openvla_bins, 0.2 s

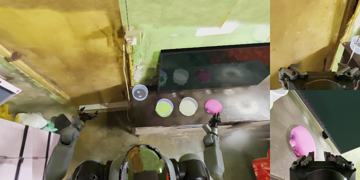R 686 195 1289, 51 -58 64, 51 -40 -76, 26. L -326 137 1162, 19 -45 87, 97 20 -11, 102. Camera 1336, -1 -43 -90

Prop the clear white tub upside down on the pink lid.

106 121 125 94 163 79 74 128 128 128 128 128 128 255
